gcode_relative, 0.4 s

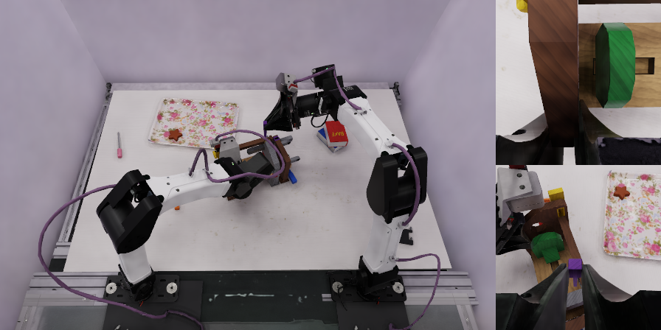R 392 -36 236, -2 96 -29, 100 1 -2, 11. L 289 72 85, 67 24 -70, 34 -94 0, 14. Camera -189 24 952, 53 -1 -85, 0 -100 0

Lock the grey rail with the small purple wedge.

T1 G91 G1 X0.0 Y0.0 Z0.0 A0.0 B0.0 C0.0 S0.0
T2 G91 G1 X9.5 Y22.3 Z0.0 A0.1 B0.2 C-6.4 S0.0
